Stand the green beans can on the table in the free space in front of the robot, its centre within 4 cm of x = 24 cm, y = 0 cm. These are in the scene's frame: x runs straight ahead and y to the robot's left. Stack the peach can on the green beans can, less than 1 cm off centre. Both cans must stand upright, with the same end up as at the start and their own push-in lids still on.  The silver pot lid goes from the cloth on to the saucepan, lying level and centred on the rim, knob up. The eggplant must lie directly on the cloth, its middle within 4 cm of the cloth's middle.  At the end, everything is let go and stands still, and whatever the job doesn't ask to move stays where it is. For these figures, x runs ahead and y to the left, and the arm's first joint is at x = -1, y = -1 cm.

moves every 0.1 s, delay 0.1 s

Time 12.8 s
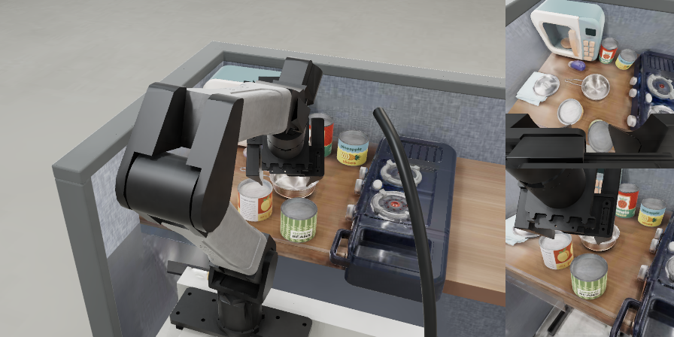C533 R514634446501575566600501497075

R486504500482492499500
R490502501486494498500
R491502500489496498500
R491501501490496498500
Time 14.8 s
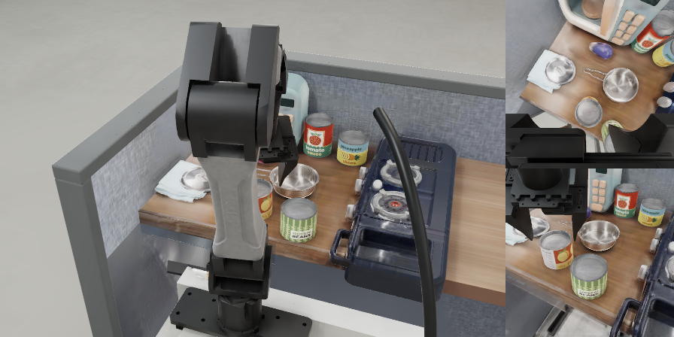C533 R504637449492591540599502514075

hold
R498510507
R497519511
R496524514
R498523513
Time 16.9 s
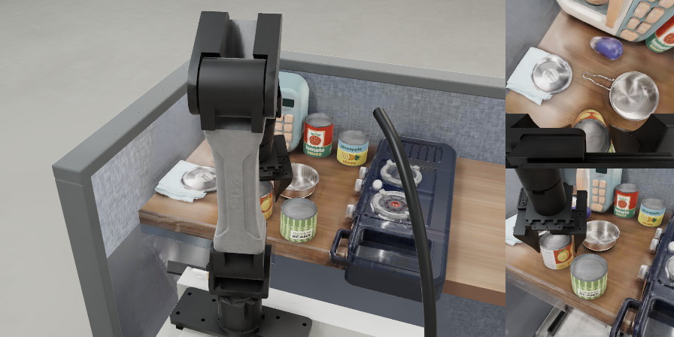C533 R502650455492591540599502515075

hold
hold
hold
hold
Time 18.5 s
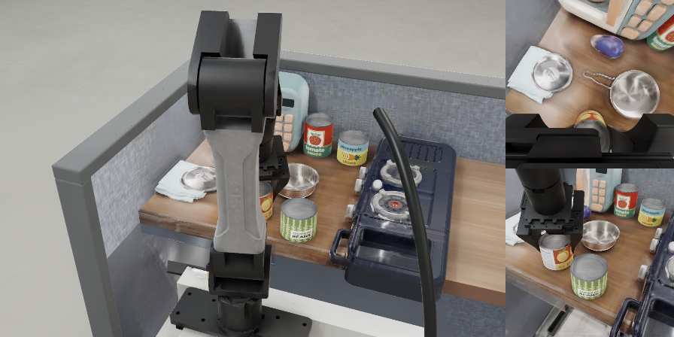C533 R502649454492592538599503515060

R517446487503516499490
R525450476503522499490
R530465465501524500490
R528479463499521500490
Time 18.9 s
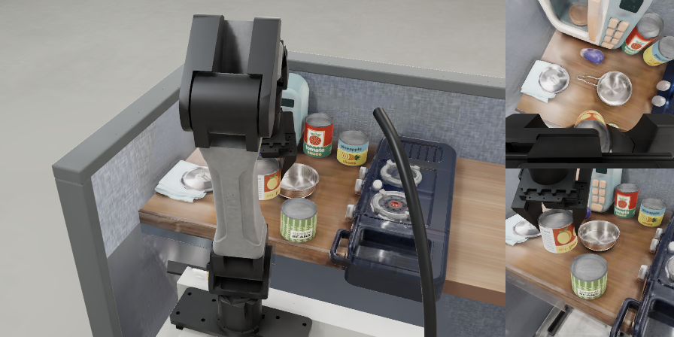C533 R507636452498591542600501501060

R521486469499516501490
R516491475499512501490
R512496478499510501490
R509500481500508501490
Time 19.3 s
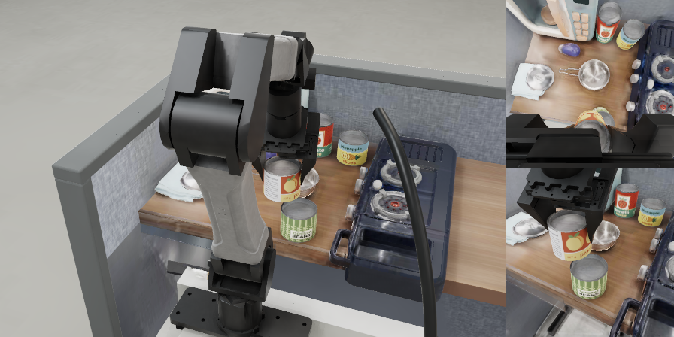C533 R514631444505591540599501484060

R507501484501506500490
R506501487501505500490
R506499490502504500490
R507499491502504500490
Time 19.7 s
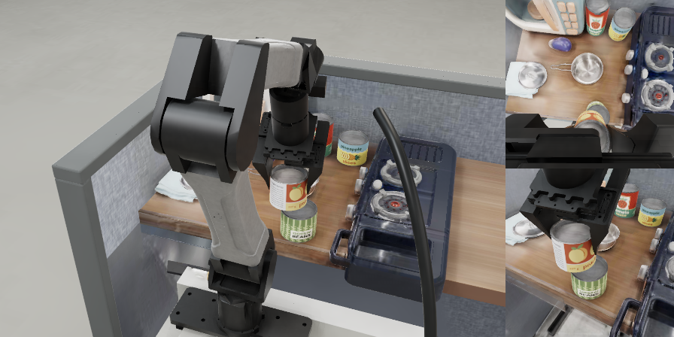C533 R517633439507592538598501478060

R506499491502504500490
R505499492502503499490
R503498494503502499490
R502497496503501499490
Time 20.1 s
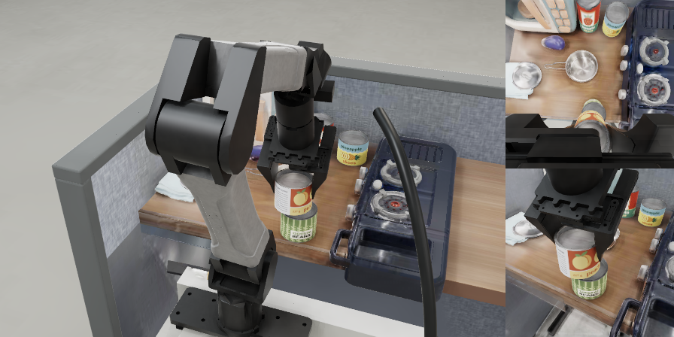C533 R519633437509592538597501474060

R502496497
R502496499
R502496499
R501496499
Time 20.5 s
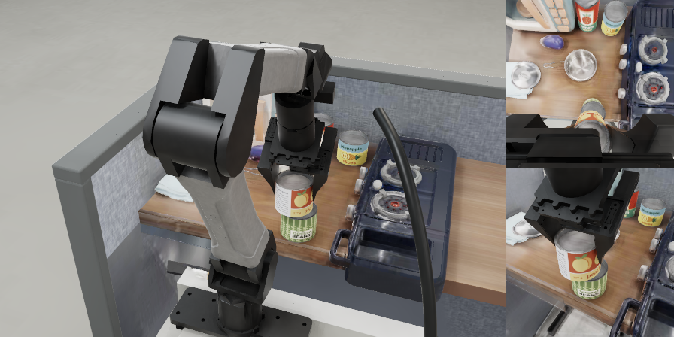C533 R519633436509592538597501474060

R501497499
hold
hold
hold
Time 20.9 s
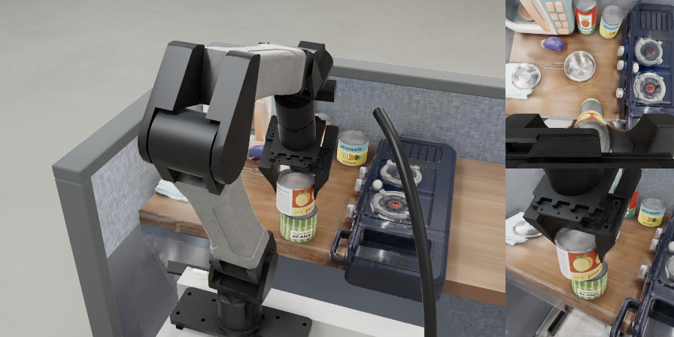C533 R519633436510591540596501474060

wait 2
R503501507
R507502511
R509502515
R509500514
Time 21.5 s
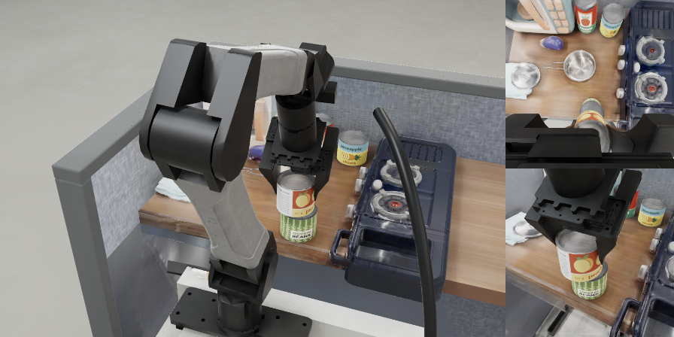C533 R520634436509592538596501474060

R507499514
R507498513503500498490
R506501513503500499490
R505503511
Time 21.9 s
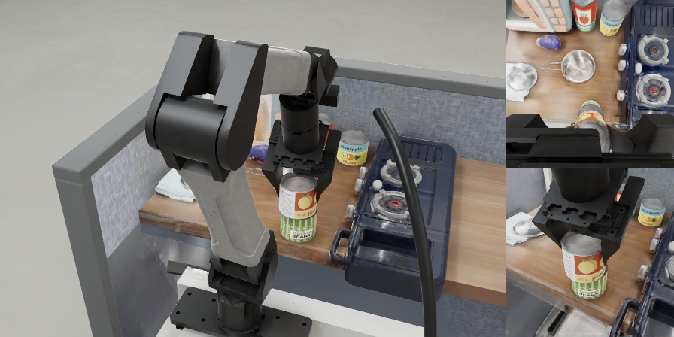C533 R521635438509592538596501474060

R504505509
R503507506
R502507504
R502505503
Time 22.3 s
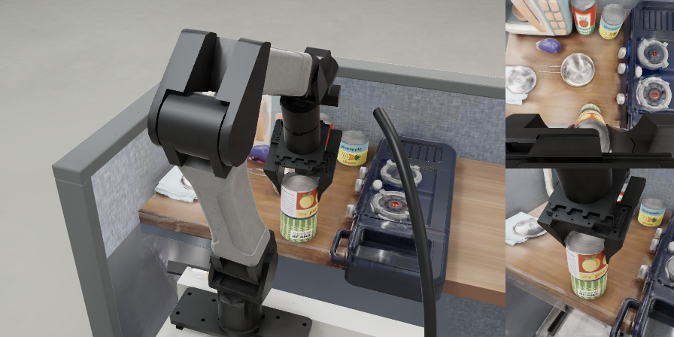C533 R521637439509591539596501474060

R502503504
R502502504
R502502503
R502502503
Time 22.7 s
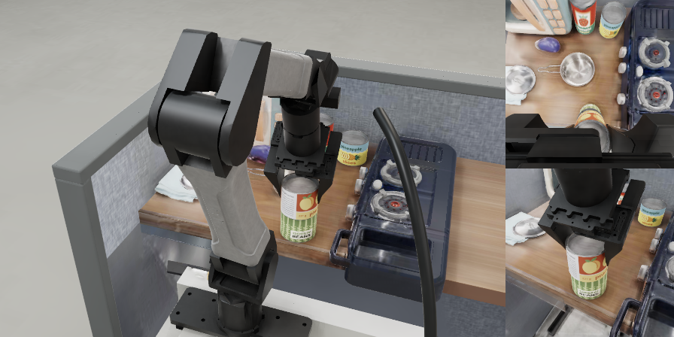C533 R521637439509591540596502474060

R501501502
R501500502
hold
hold
R501500501500500499515
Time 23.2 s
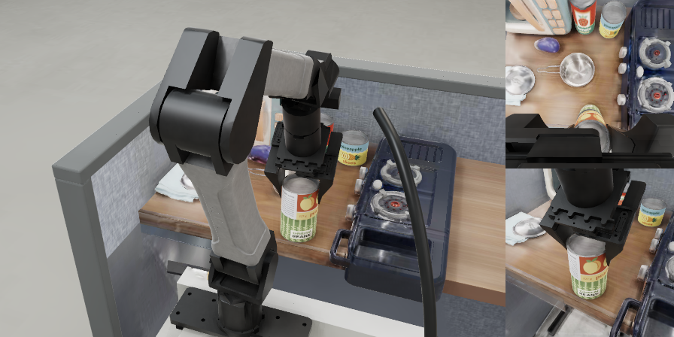C533 R522638440509591539596502474060

R501500501500500499515
R500500501500500500512
hold
R500498500
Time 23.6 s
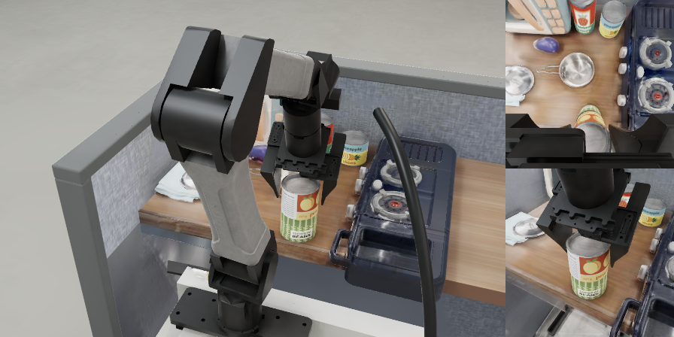C533 R522638440509592539596502474074

R500498500
R500498500
R500498500
R499487498
R499476496
R498464492
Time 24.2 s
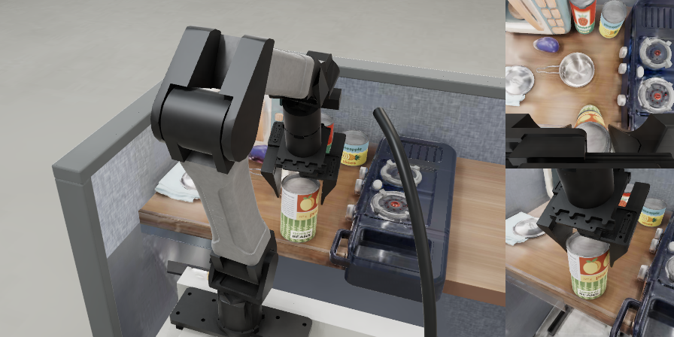C533 R522637440509592539596502474074

R497457488
R489459493500496500500
R481465499499492502500
R471484508498488503500
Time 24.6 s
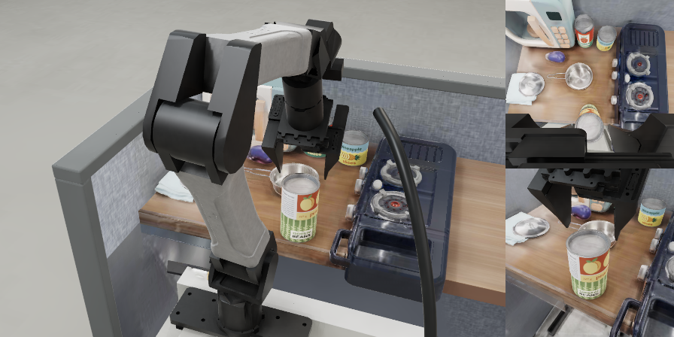C533 R522624441511589544597500475074

R463499515499485503500
R463511516498486503500
R465516520499486503500
R467518525502486503500
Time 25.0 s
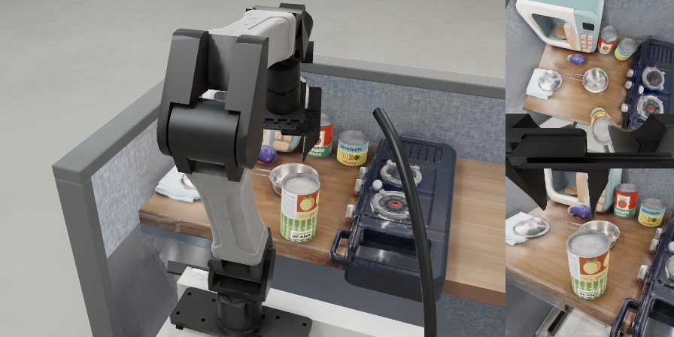C533 R512621446503589545600501491074

R472517523503488503500
R471518524503486503500
R470518526504485503500
R473516523504486502500
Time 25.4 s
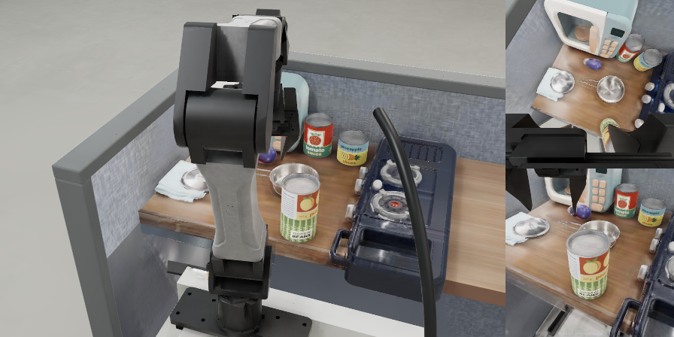C533 R503625453495588547600503506074

R471518524504485502500
R470517526504483502500
R472516524504484502500
R471518525504484502500
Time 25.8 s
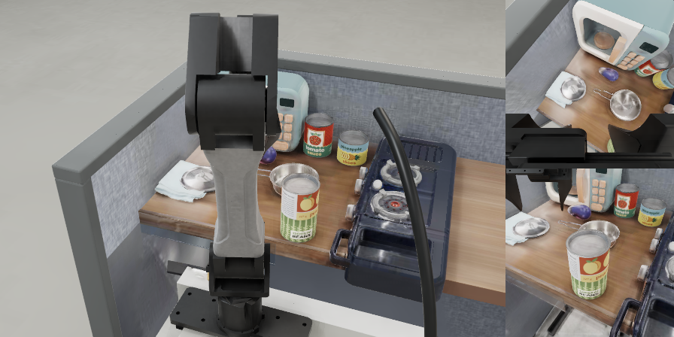C533 R494630461486586548598504521074

R472515524505486501500
R473515523504487501500
R476513520503489501500
R482511517503491501500
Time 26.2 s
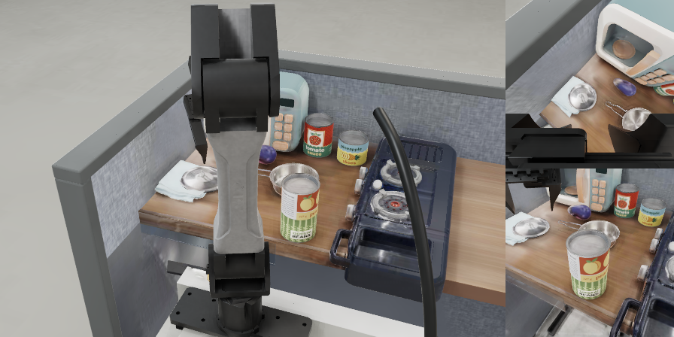C533 R487635467479585548594504535074

R486509515504493501500
R487507514504494501500
R489507511503495501500
R489508508502496501500
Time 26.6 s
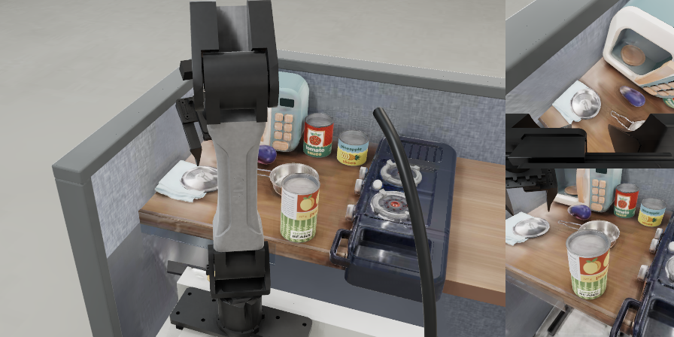C533 R483637471476584549591503540074

R490509506501496501500
R490510506501496501500
R491511505500496501500
R492510503499496501500
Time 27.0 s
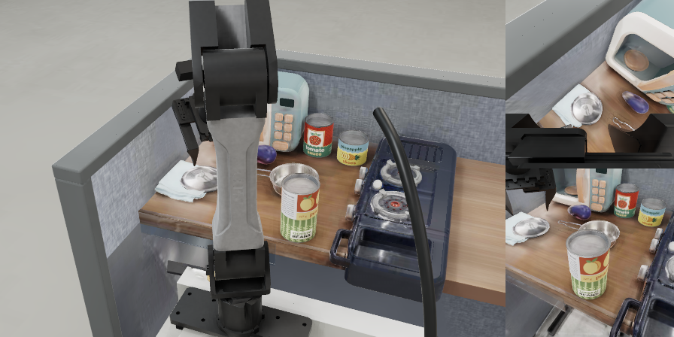C533 R481639473474583550590503543074

R494508500499497501500
R495505499
R495504499
R495504499
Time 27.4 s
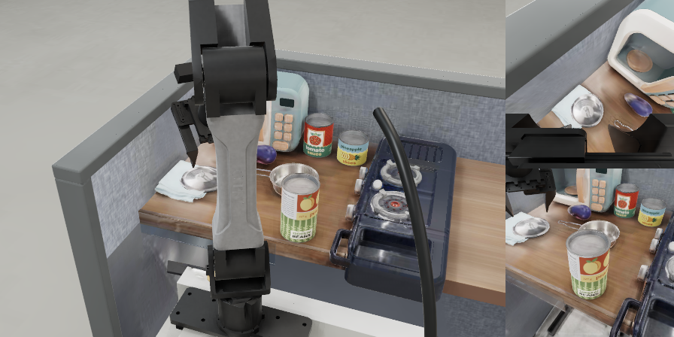C533 R481640474473583549590503544074

R496504499
R496504498
R498504498
R499504498
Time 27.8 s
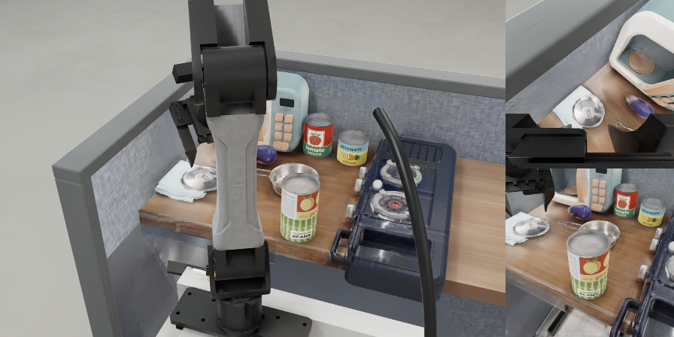C533 R480640474472582549589504545074

R500503498
R500503498
R500502498
hold
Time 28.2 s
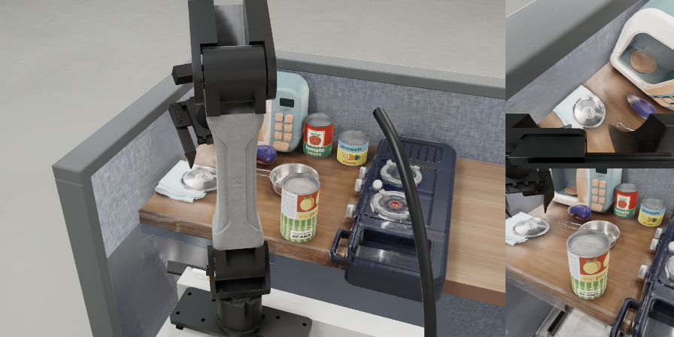C533 R479641474472583549589504545074

hold
hold
R497507505500501500460
R494513510500502500460
R492516513500503500461
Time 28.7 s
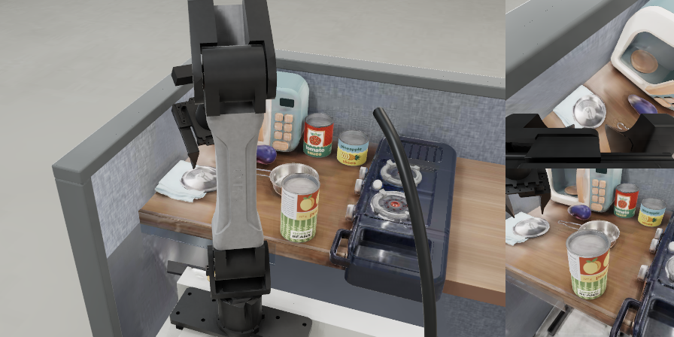C533 R479642474471583548589504546050

R494514513500504500483
R497507512502505500500
R499503512503504500500
R500502512503504500500
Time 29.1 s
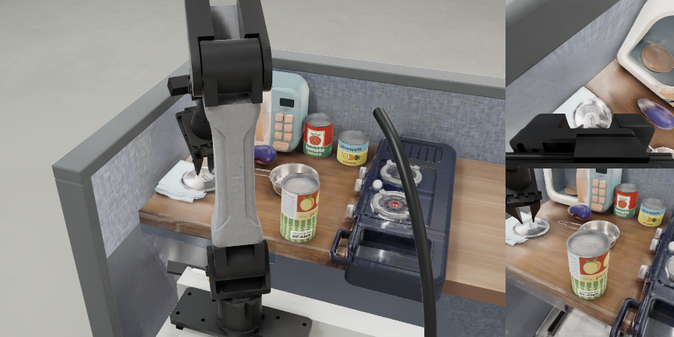C533 R476647476471584546589505545023

R500504510502503500500
R500506509501503499500
R500506509501503499500
R500504509502503499500
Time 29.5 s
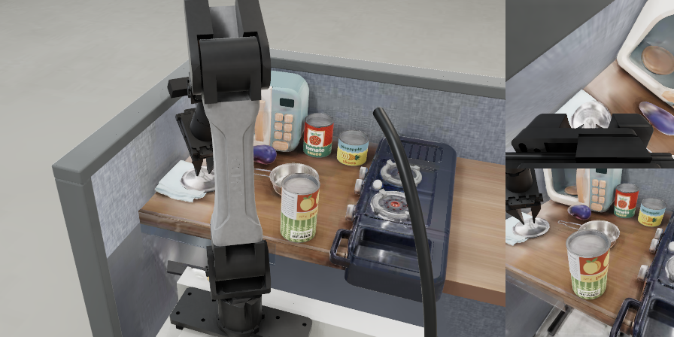C533 R476650478472583547589505545022

R501501508502503500500
R502498507502503500500
R502498505
R502498504
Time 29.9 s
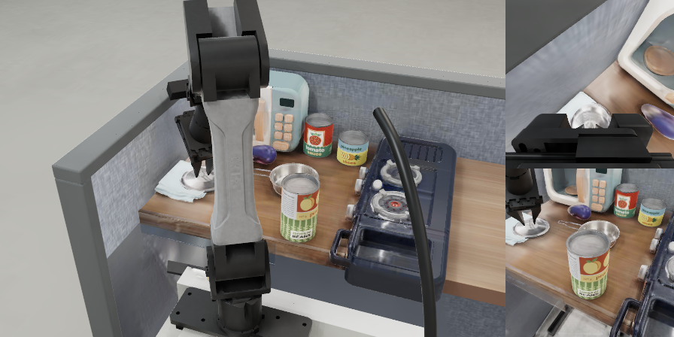C533 R475651479472583548589505544022

R502498504
R502498503
R502498503
R502498503
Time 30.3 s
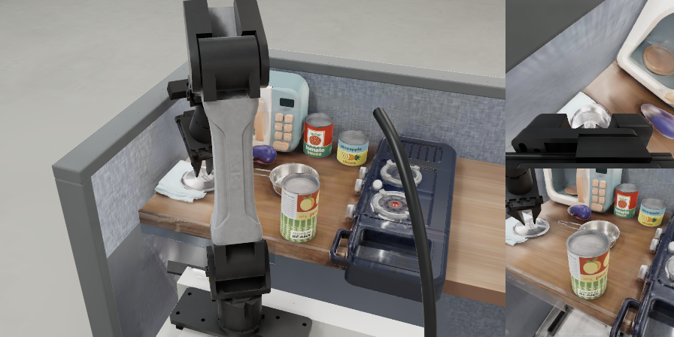C533 R475651479472583548590505543022

R501498503
R501498503
R500498503
R500498502
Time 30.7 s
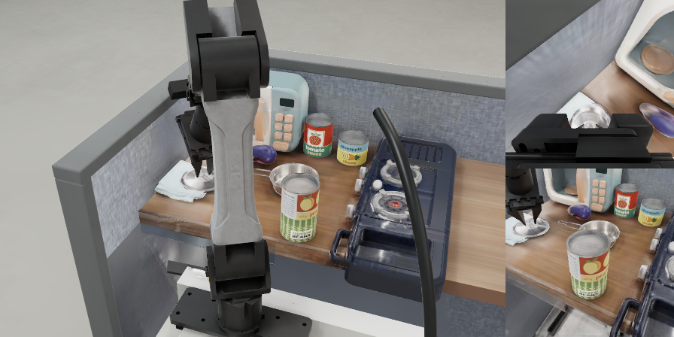C533 R476651479473583549591505542022

R500498502
R500498502
R500498502
R500498502
R500498502
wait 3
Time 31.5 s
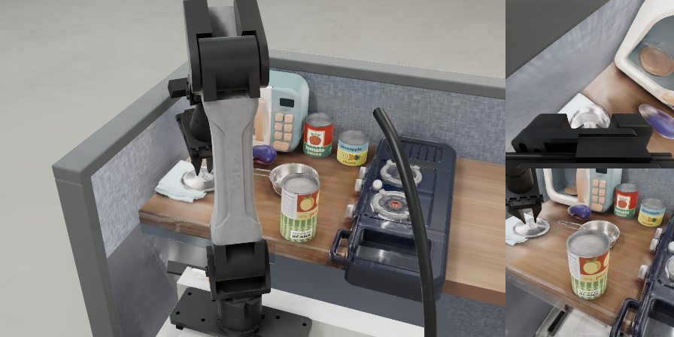C533 R476650480473583549591504542022

hold
R500500499500499500478
R500500499500499500478
R500500499500499500490
hold
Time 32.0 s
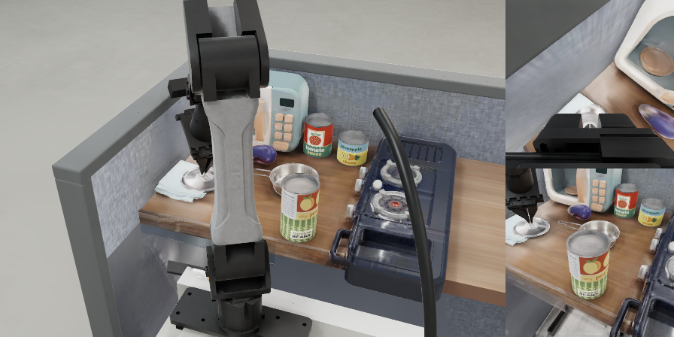C533 R476650480473583549591504542002

hold
hold
R499499499
hold
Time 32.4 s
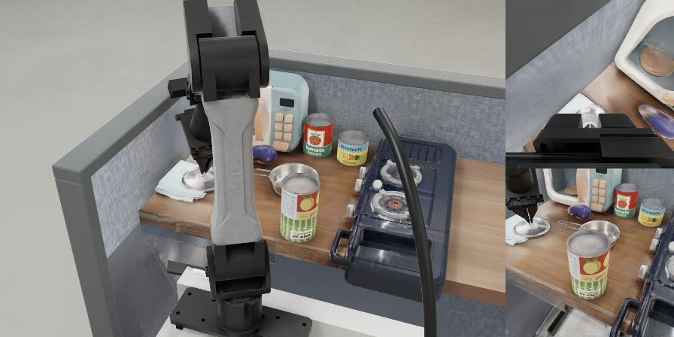C533 R476650480473583549590504543002

R499493499
R500488499
R509473498
R518460497
R532461494500500499498
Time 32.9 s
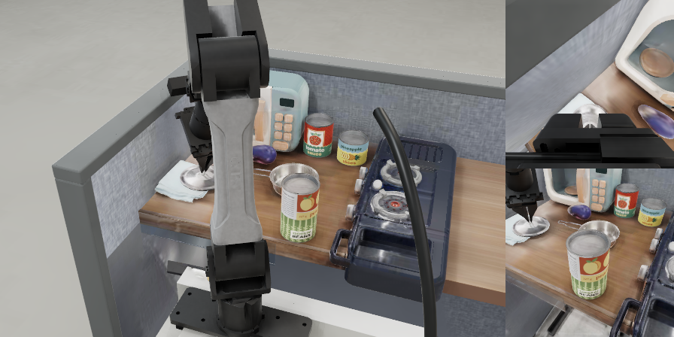C533 R476648480473583548590505543002

R542468491
R546481486
R530493484496499499498
R528495485496498499498
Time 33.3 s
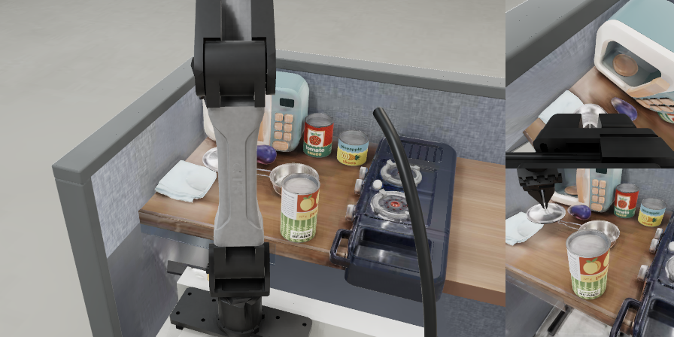C533 R489639480475582551591503541002

R530493487498497499498
R537490488499497499498
R531489492
R530489492
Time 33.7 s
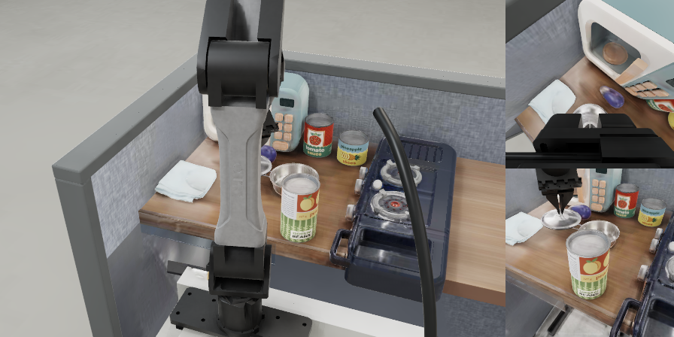C533 R500640477475584547591504540002

R527489492501496499498
R529490491501497500498
R531491492
R518493494
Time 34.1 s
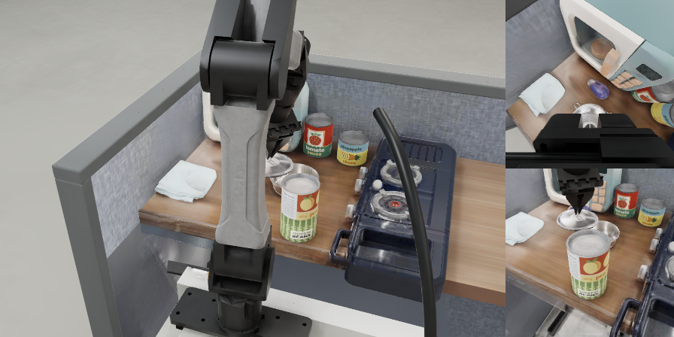C533 R510638475476584548591503541002

R511497495500497500498
R509501494
R510502494
R512503495
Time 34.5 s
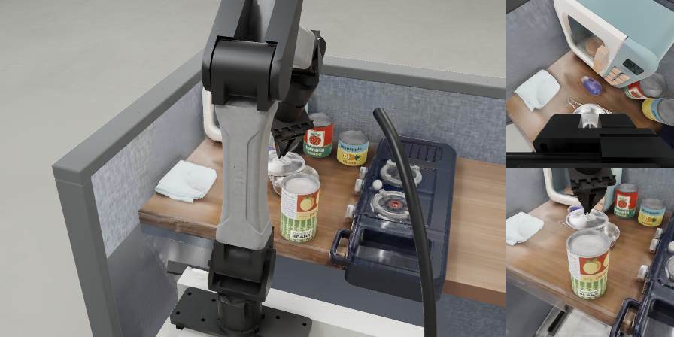C533 R515638475476584549590501543002

R510505495
R508505495
R507505495
R508505495
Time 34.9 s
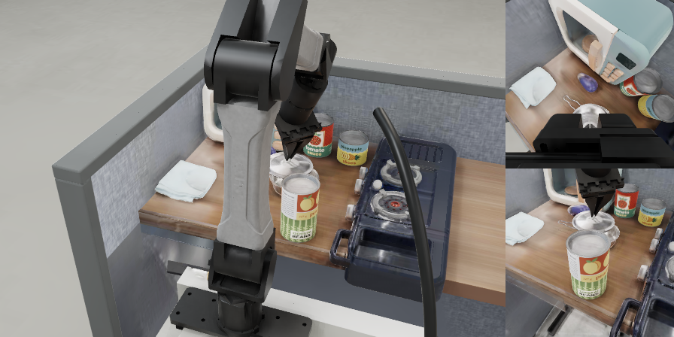C533 R518639474476584549590501543002

R506504496
R503503496
R501502497
R500501497
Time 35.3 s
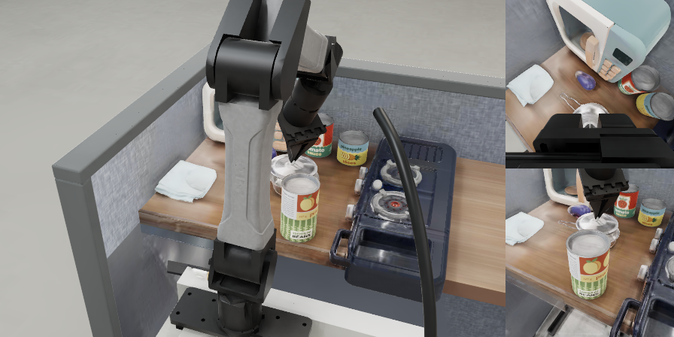C533 R520639474476584549590501543002

R500501497
R500501497
R500501498
R501501498
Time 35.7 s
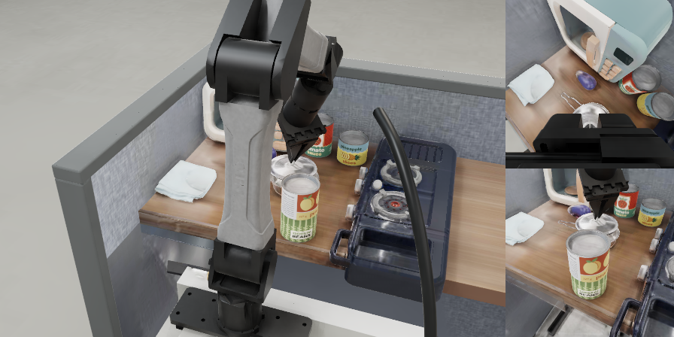C533 R520639473475584548590502543002

hold
hold
hold
hold
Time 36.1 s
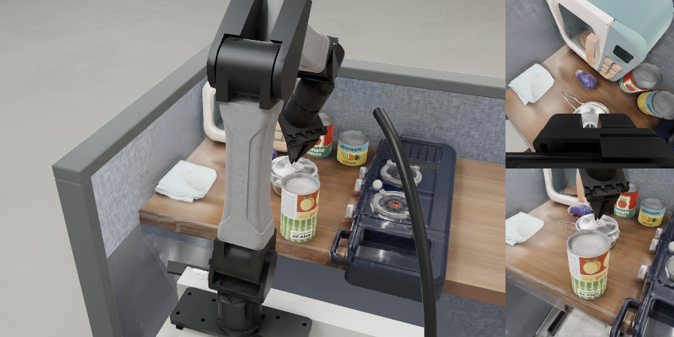C533 R520640473475584548590503543002

hold
R502503503
R504505504
R504505504
R504505504
R503505504
R502506505
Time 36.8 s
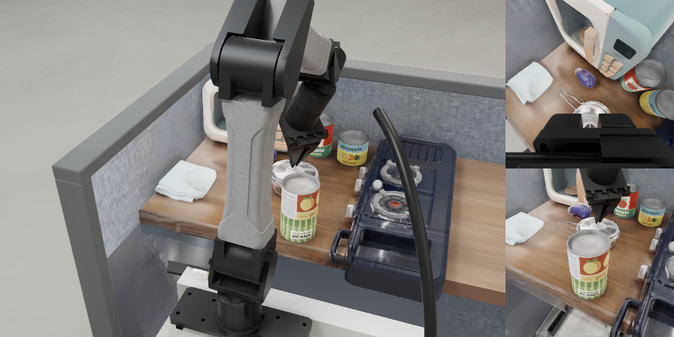C533 R520642473474585546590504543002

R502508505
R502510503
R501509502
R500508500
